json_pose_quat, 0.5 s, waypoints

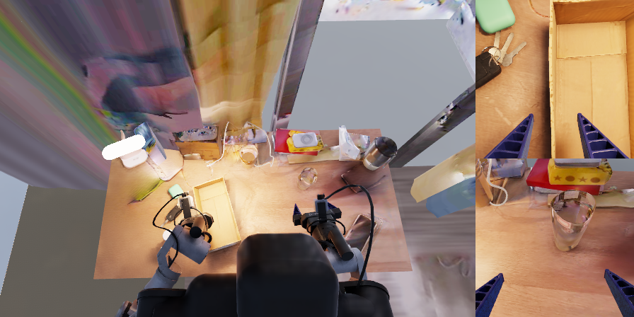R 346 -217 125, 81 12 -57, 14 -99 -1, 103. L 317 199 76, 51 1 -86, 22 -97 12, 47. Camera 67 40 1239, 39 1 -92, -2 -100 -2
{"right": {"position": [0.346, -0.217, 0.125], "rotation": [0.036, -0.885, -0.061, -0.460], "gripper": 0.103}, "left": {"position": [0.317, 0.199, 0.076], "rotation": [0.029, 0.956, 0.124, 0.262], "gripper": 0.047}}

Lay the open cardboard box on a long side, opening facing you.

{"left": {"position": [0.324, 0.199, 0.047], "rotation": [0.022, 0.957, 0.122, 0.262], "gripper": 0.000}}
